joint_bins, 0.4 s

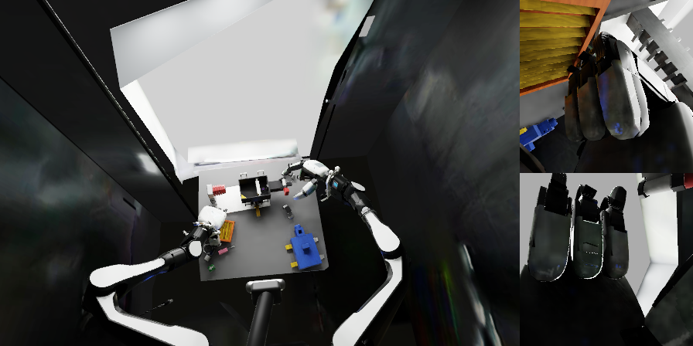R joints -39 -75 109 -37 39 35, 541 -113 88, -26 97 -3, -96 -26 6, 87, tips 43 126 73, 48 13 83, 23 78 2, 36 76 -13, 48 75 -28. L joints 42 -55 48 121 31 -69, 392 177 15, -10 -50 -86, 98 -19 0, 83, tips 27 -130 67, 33 -24 75, 9 -85 -1, 27 -83 -16, 40 -82 -29. Camera 74 8 1189, 43 0 -90, -4 -100 -2

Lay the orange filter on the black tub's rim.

128 128 128 128 128 128 244 128 128 128 128 128 128 128 128 128 128 128 128 128 128 128 100 146 113 85 114 173 100 128 128 128 128 128 128 128 128 128 128 128 128 128 128 128
